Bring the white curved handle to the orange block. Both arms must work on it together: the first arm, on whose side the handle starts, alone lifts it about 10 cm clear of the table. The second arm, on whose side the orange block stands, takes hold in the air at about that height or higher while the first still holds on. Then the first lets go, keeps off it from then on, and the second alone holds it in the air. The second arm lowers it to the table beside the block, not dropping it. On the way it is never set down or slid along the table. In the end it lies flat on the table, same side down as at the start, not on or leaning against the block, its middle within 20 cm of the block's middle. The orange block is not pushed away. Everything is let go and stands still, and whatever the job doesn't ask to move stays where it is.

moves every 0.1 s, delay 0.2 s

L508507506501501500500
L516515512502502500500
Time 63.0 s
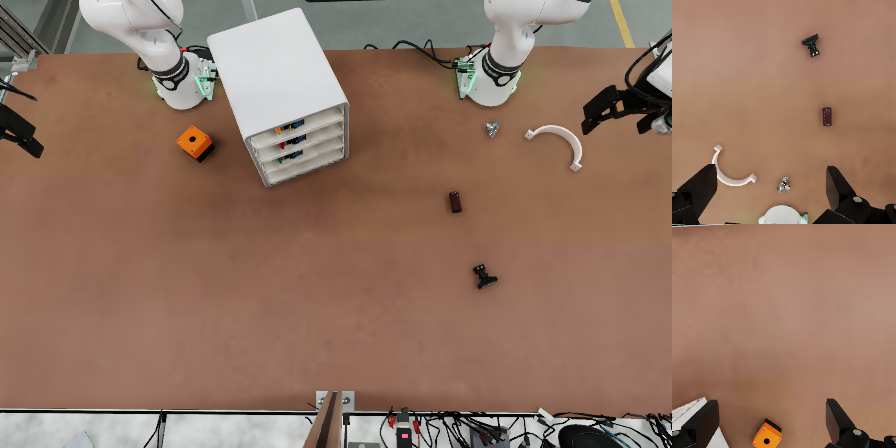C571 R362633326500600491400500501089e360597444 L616642341503600504400503501089e622595453

L525523519503502500492
L531528524503504500492
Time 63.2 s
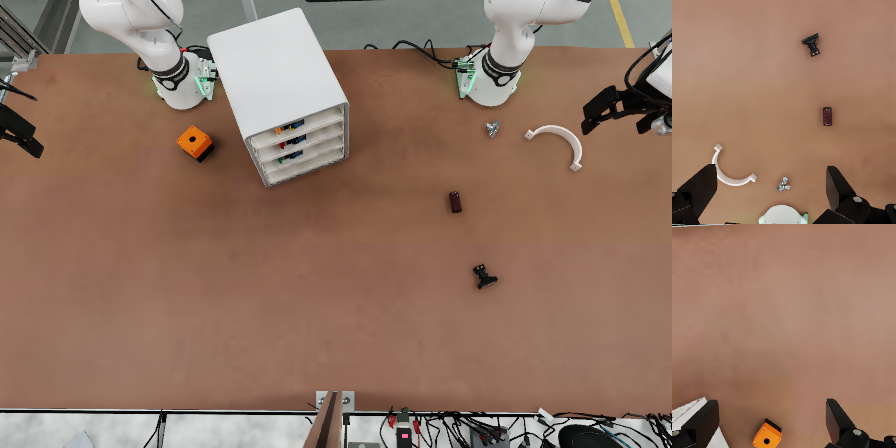C571 R362633326500600491400500501089e360597444 L617644341503600506400503500089e622595454

L534529527502504500493
L525519523500504500500
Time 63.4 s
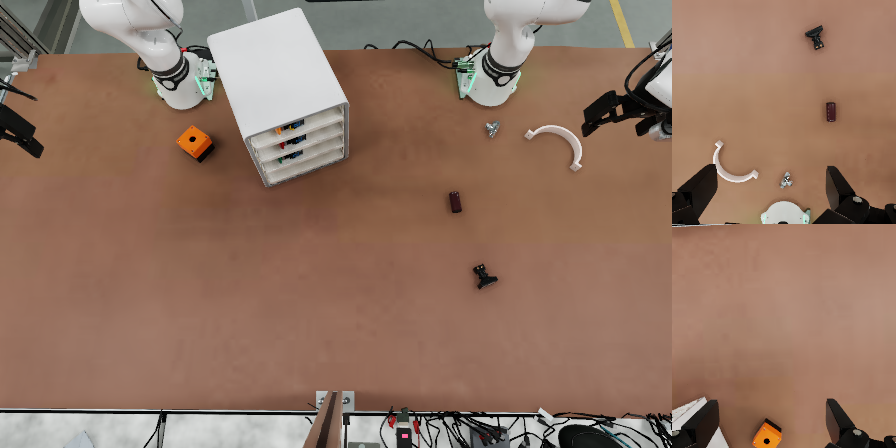C571 R362633326500600491400500501089e360597444 L621649343502600509400502501081e623595454

L525519524500504500500
L526521525500505499500
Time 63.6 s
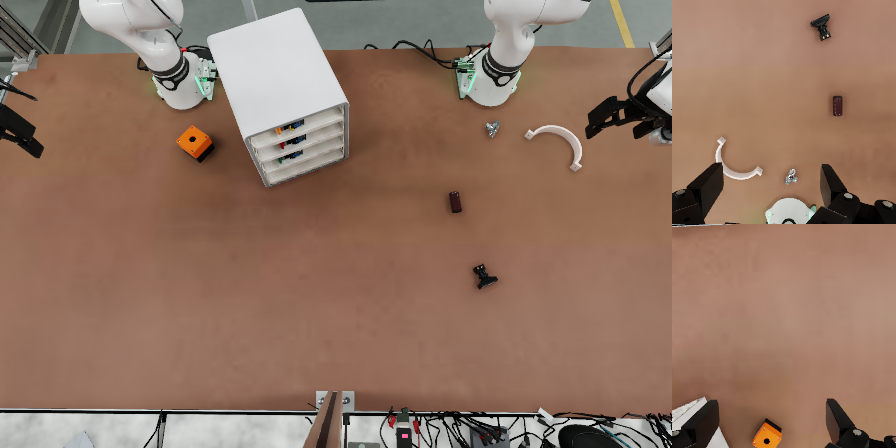C571 R362633326500600491400500501089e360597444 L625653346501599511400501502081e624595456

L530526526501505499500
L525520521500504498500
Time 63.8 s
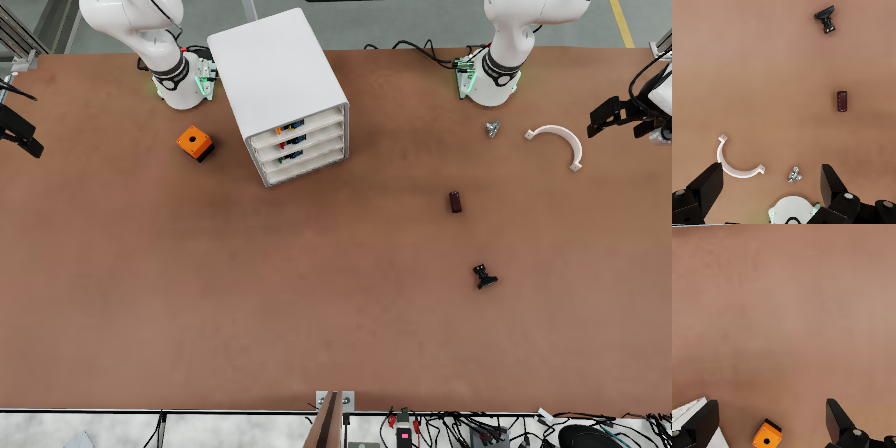C571 R362633326500600491400500501089e360597444 L628656349501599512400501503081e624595459

L526522521500504498492
L527523522500505498492
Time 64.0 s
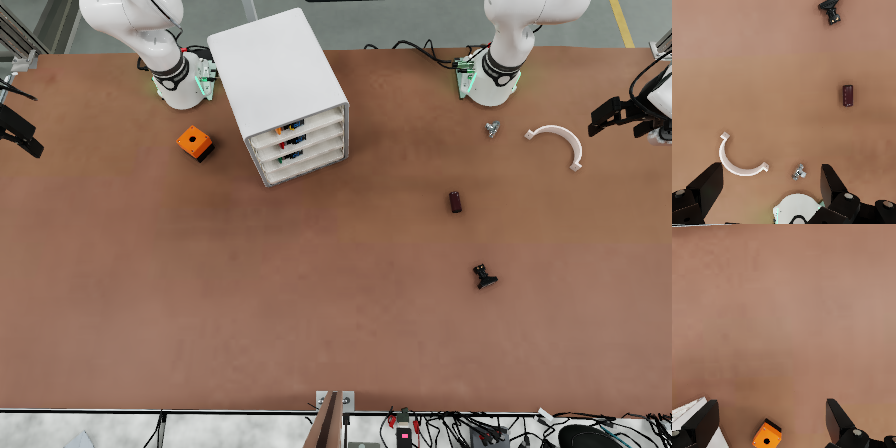C571 R362633326500600491400500501089e360597444 L632660351501599514400500504081e624595460

L530528524501506498493
L524520520500505498500
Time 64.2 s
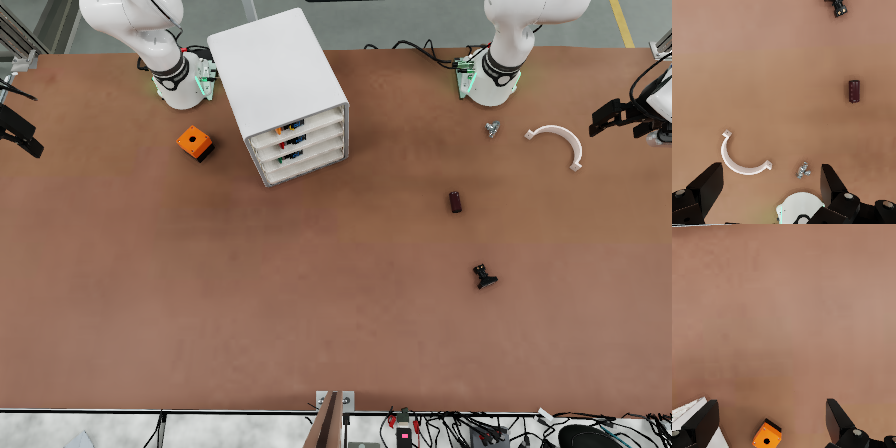C571 R362633326500600491400500501089e360597444 L635664354501599515400500505074e625595462

L525522520500504498500
L526523521500505498500
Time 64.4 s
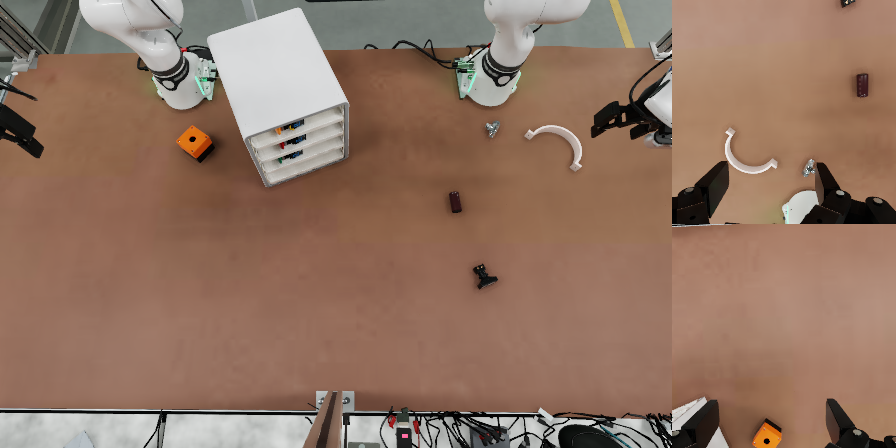C571 R362633326500600491400500501089e360597444 L638669356501599517400500507074e625595463

L530527523501505498500
L524520519500505499500
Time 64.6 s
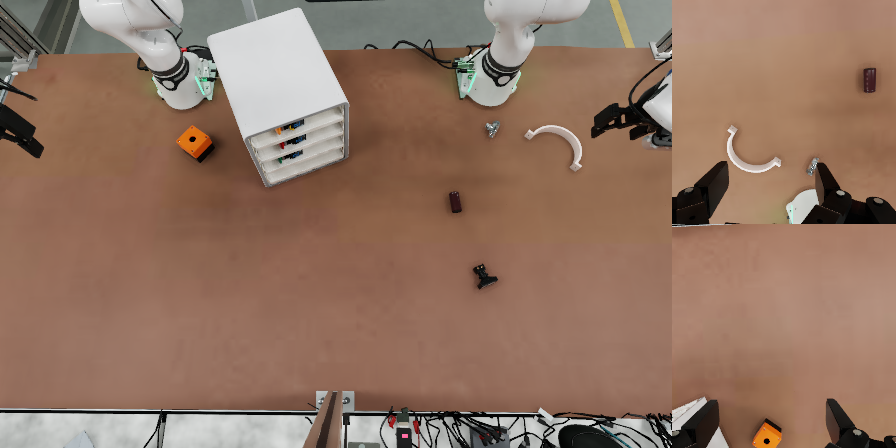C571 R362633326500600491400500501089e360597444 L641672358502598518400500508074e625595464

L524522520500505499492
L525524520501505498492
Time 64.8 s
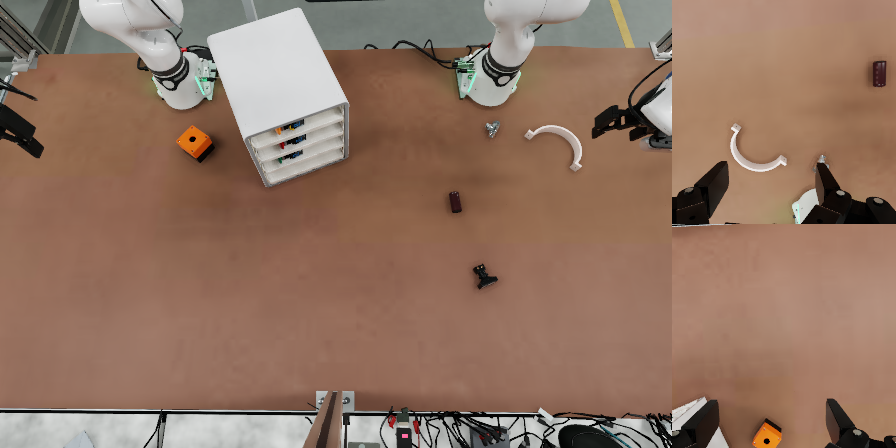C571 R362633326500600491400500501089e360597444 L645677361502598519400500509074e626595465

L528528522501505498493
L522521518500505498500
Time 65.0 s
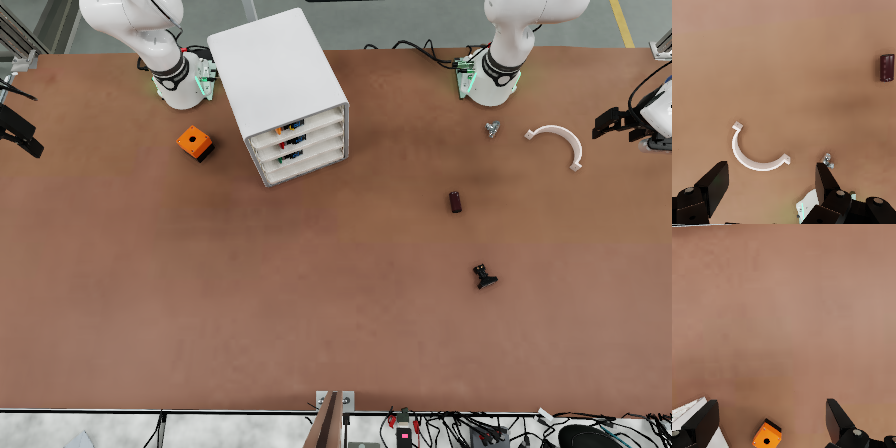C571 R362633326500600491400500501089e360597444 L648680363502598521401500510066e626595465

L522522518500505498500
L524524519501505498500
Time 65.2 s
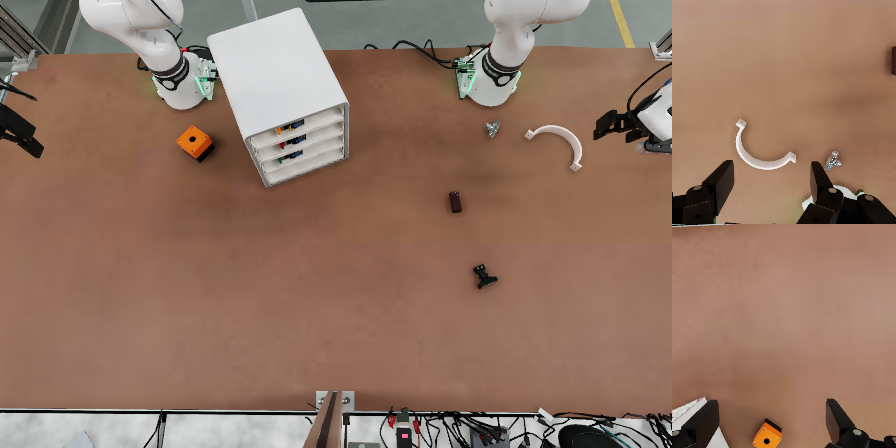C571 R362633326500600491400500501089e360597444 L651685365502597522401499511066e626595465

L527528521501506498500
L522521517501505499500
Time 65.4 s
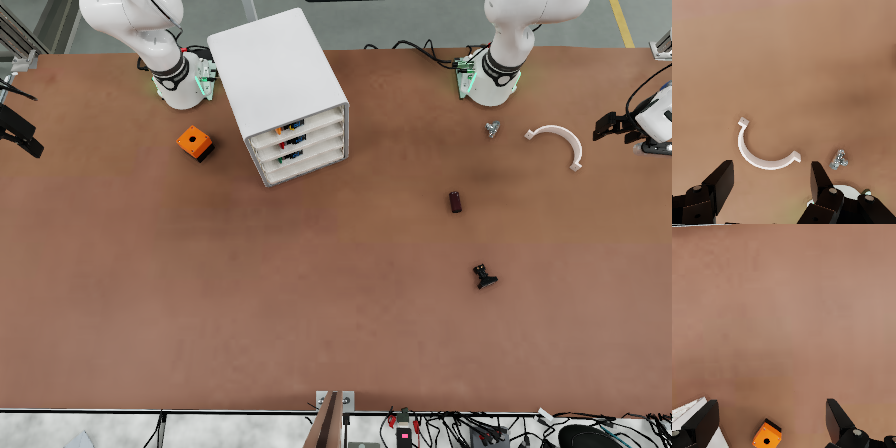C571 R362633326500600491400500501089e360597444 L654689367503597523401500512066e627595465

L522523517501505499492
L524526517501505498492
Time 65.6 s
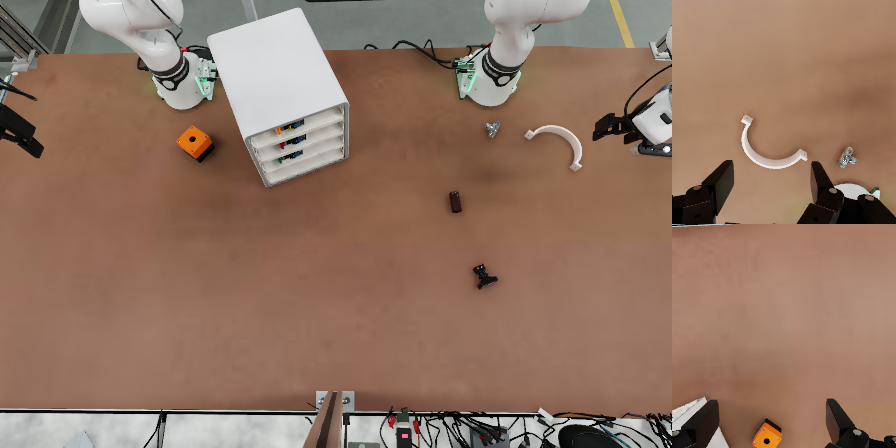C571 R362633326500600491400500501089e360597444 L657694370503597525401499514066e627595465

L527532518502505498493
L521525514502505498500
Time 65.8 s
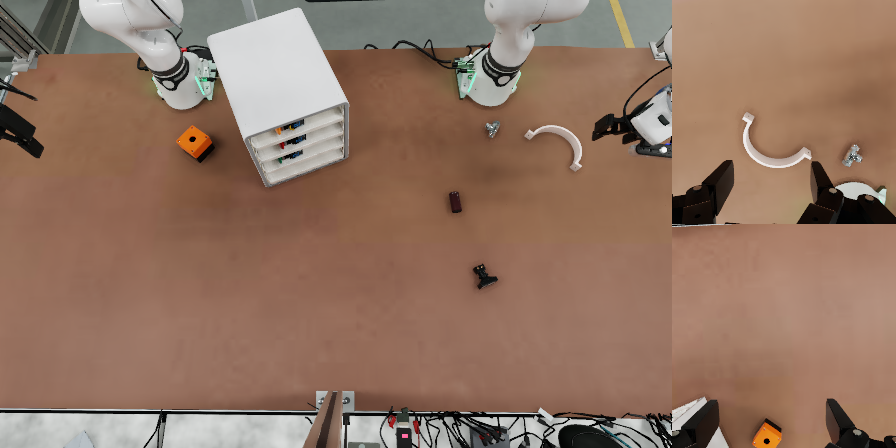C571 R362633326500600491400500501089e360597444 L660697372503597525401499515059e627595466

L522527514502505498500
L524530513503505498500
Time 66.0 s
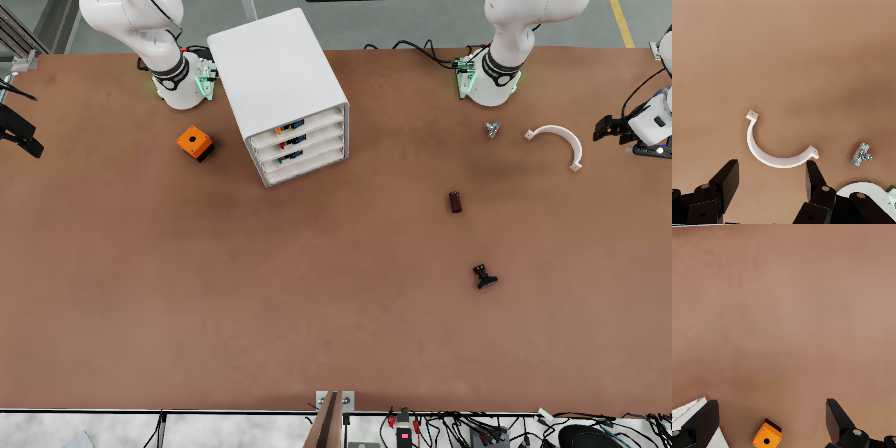C571 R362633326500600491400500501089e360597444 L663702375504596526401499516059e628595466

L527536515503505498500
L522529511503505499500
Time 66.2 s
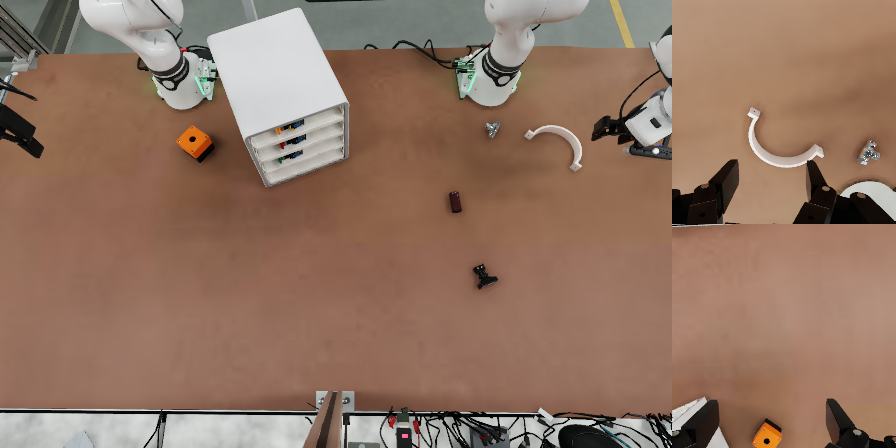C571 R362633326500600491400500501089e360597444 L665705377504596527401500517059e628595465

L522531512503505499492
L523532512504505498492
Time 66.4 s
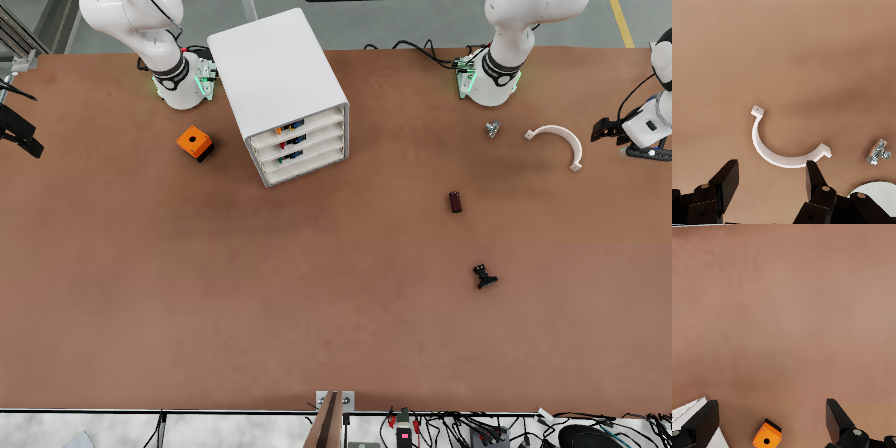C571 R362633326500600491400500501089e360597444 L668710379505596528402499518059e629595464

L526537515504506498493
L521529511503505498500
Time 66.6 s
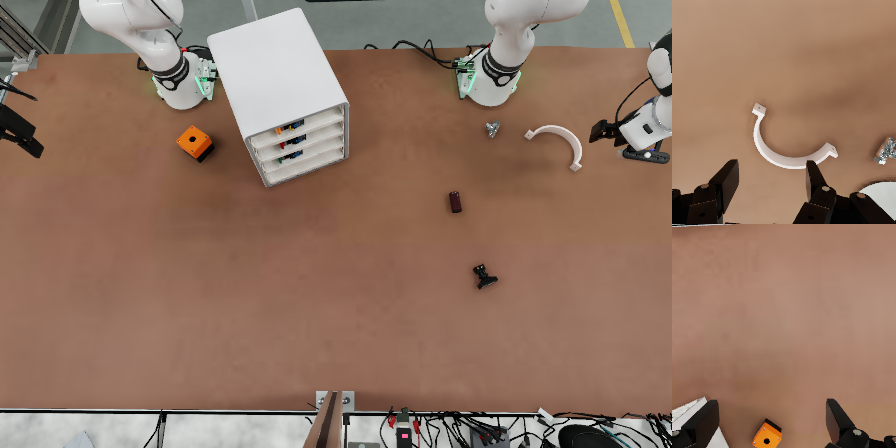C571 R362633326500600491400500501089e360597444 L670714381505595530402499519051e629595462

L521531512503505498500
L521533513503505498500
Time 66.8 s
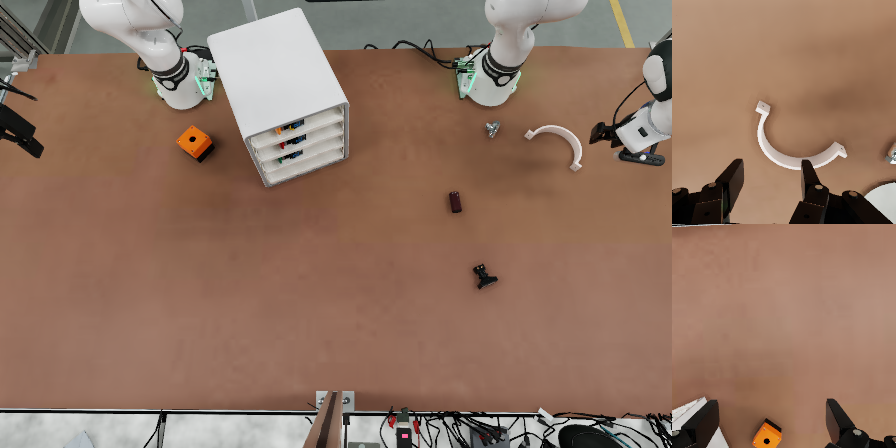C571 R362633326500600491400500501089e360597444 L673720383506595531402499521051e630595459

L523538515504506498500
L519530512503505499500
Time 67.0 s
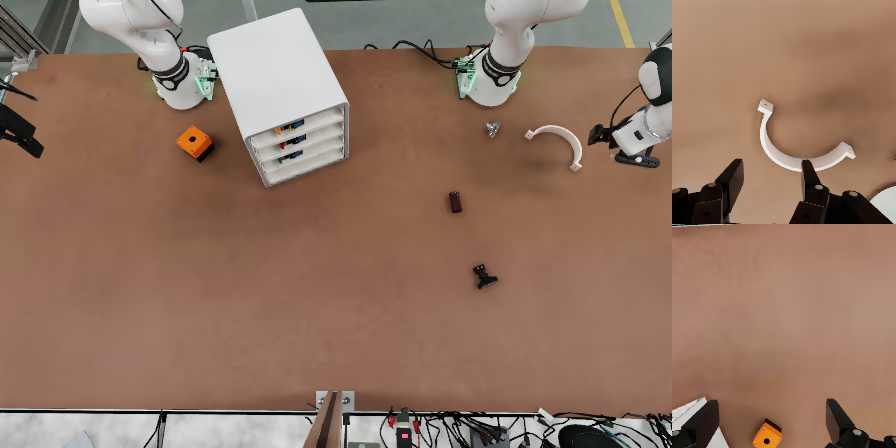C571 R362633326500600491400500501089e360597444 L675724385507594532402500522051e630595457

L518532513503504499500
L518532512503504499500
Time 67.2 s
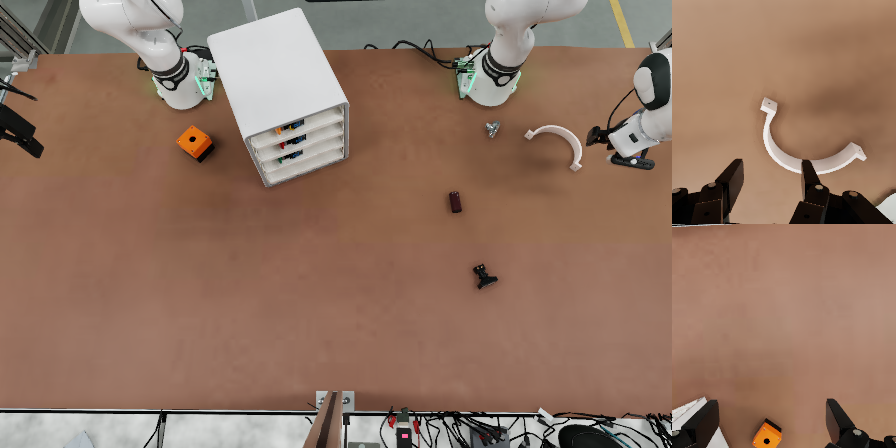C571 R362633326500600491400500501089e360597444 L677729387508594534403500523051e631596454

L517532512502504499500
L516530512502504499500
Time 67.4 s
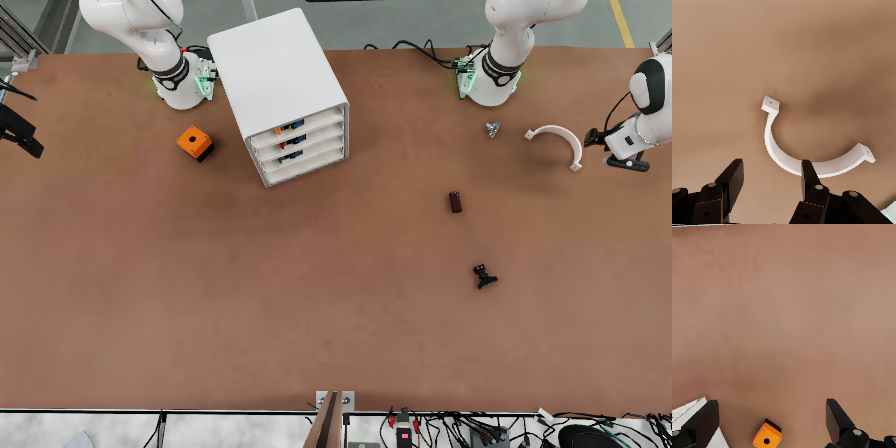C571 R362633326500600491400500501089e360597444 L679733389508593535403499524051e632596451

L513523509502504499500
L511519507501504499500
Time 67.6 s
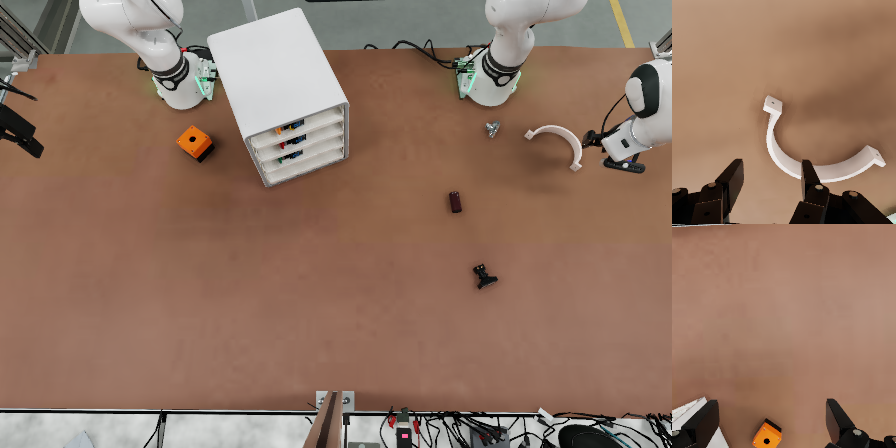C571 R362633326500600491400500501089e360597444 L680738391508593535403499524051e633597448

L510516506501504499500
L509514506500504499500
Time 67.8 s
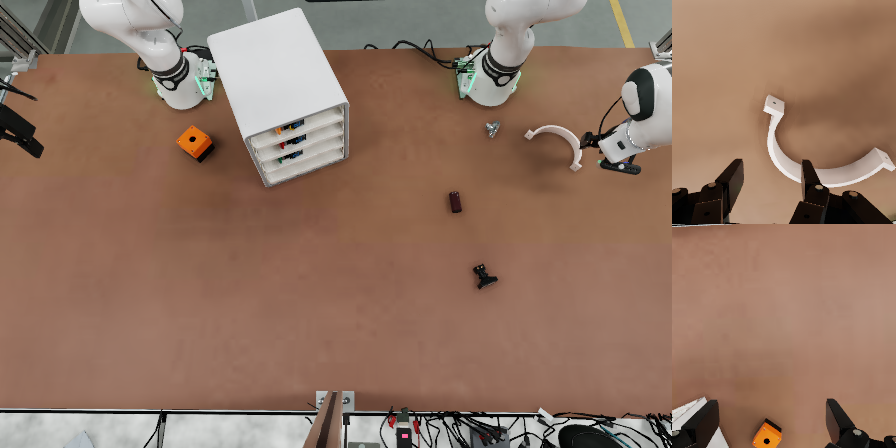C571 R362633326500600491400500501089e360597444 L681741392508593536403499524051e634597446

L508513506500503499500
L508512506
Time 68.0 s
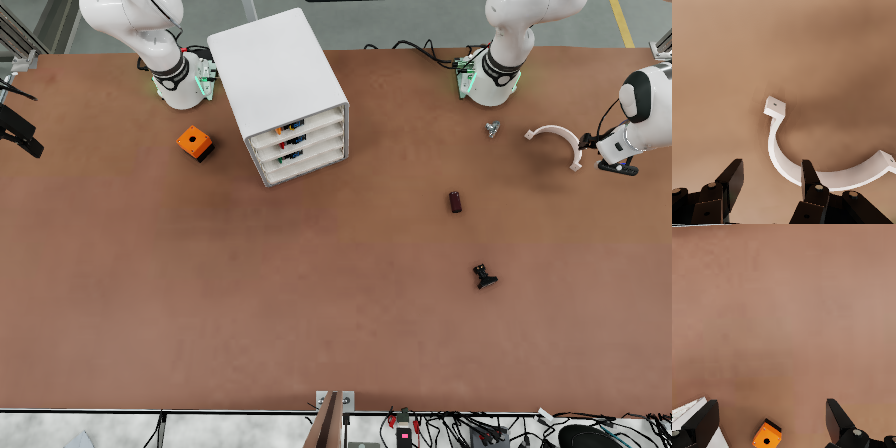C571 R362633326500600491400500501089e360597444 L682743392509593536403499525051e634598444

L508511505
L508511505
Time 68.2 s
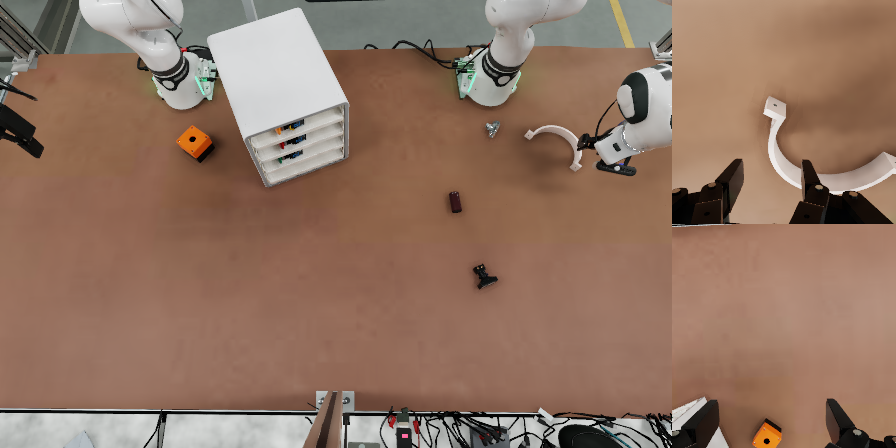C571 R362633326500600491400500501089e360597444 L682744393509593536403499525051e634598443

L508510505501503499500
L507508504501503499500
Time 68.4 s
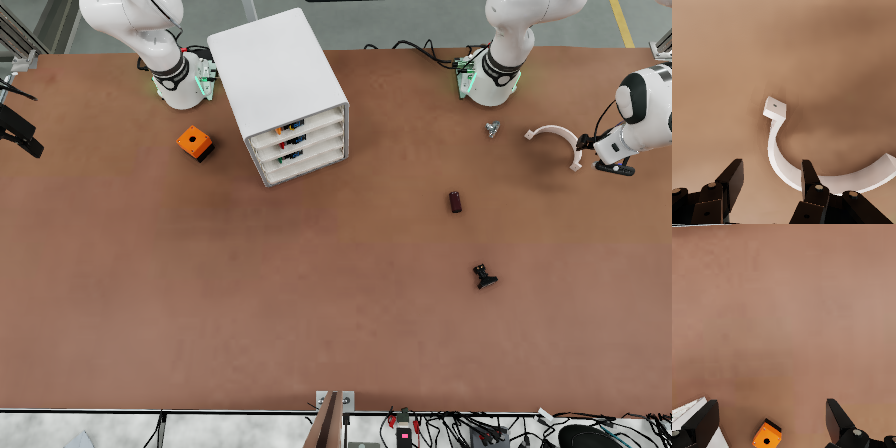C571 R362633326500600491400500501089e360597444 L682745394509593536403499525051e635598443

L507506503
L507504502
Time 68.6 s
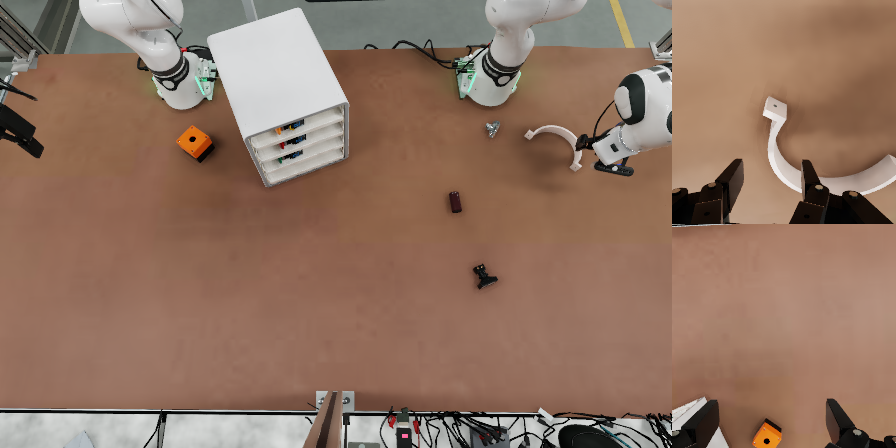C571 R362633326500600491400500501089e360597444 L682747394509593536403499525051e635598442

L507503501
L505502501
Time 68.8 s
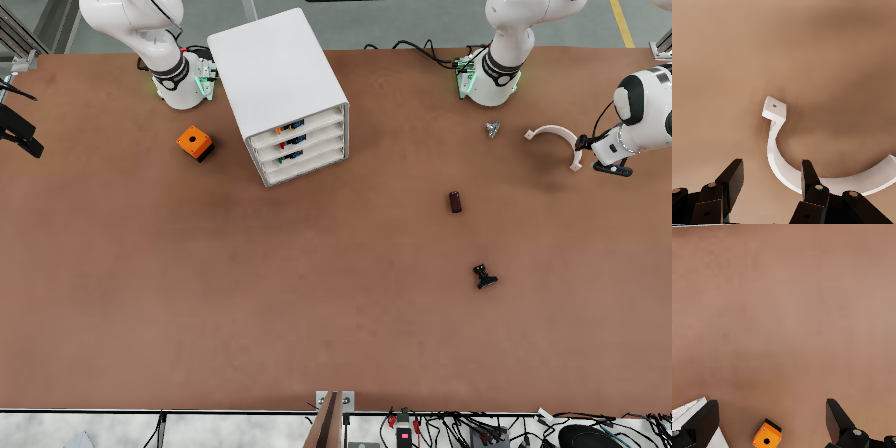C571 R362633326500600491400500501089e360597444 L683747394509593537403500526051e635598441

L503502501
hold
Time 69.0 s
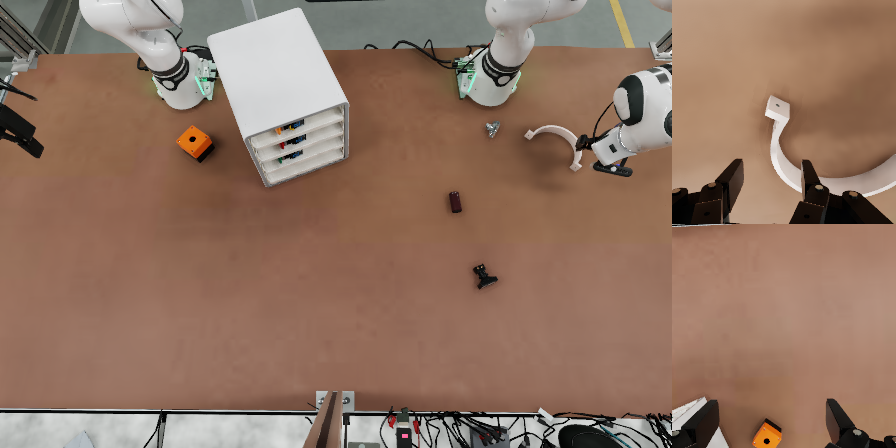C571 R362633326500600491400500501089e360597444 L684747394510593537404500527051e635599441

hold
hold
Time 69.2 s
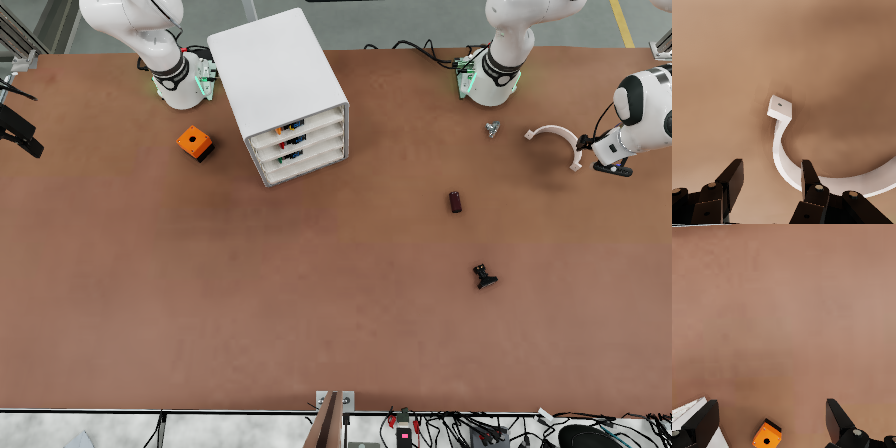C571 R362633326500600491400500501089e360597444 L684748395511592537404500527051e635599441

hold
hold
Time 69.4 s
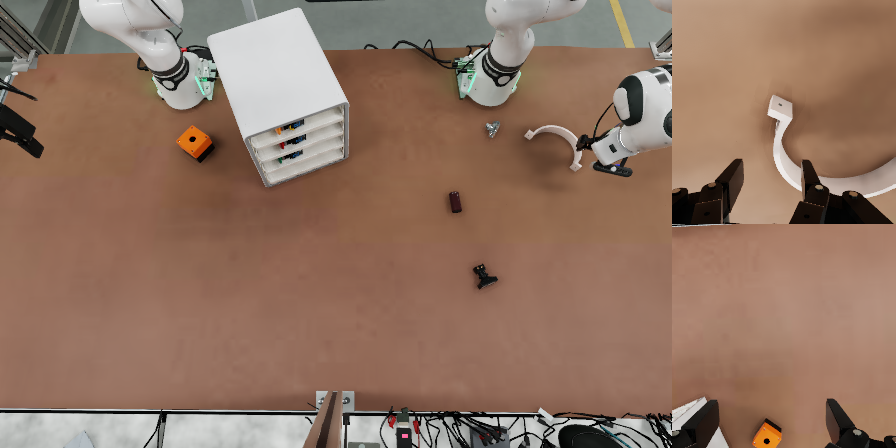C571 R362633326500600491400500501089e360597444 L684748395511592537404500527051e635599441

L499509501
L499516502
L499518502
L500519504500499500500
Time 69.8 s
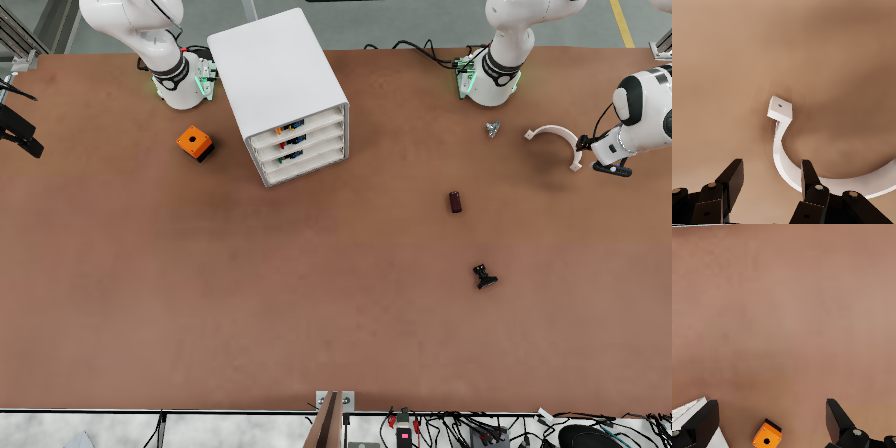C571 R362633326500600491400500501089e360597444 L684749395511593536404500528051e636599440

L501517504
L502514504
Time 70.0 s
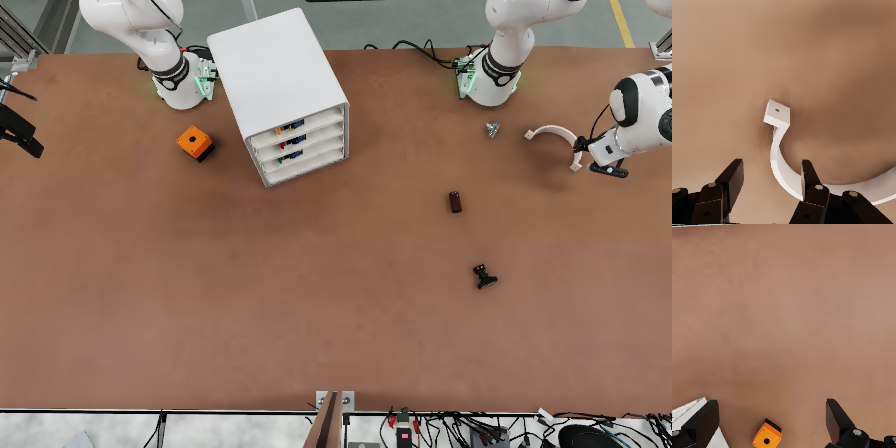C571 R362633326500600491400500501089e360597444 L684752395510593536404500528051e636600438

L502512504
L501510504
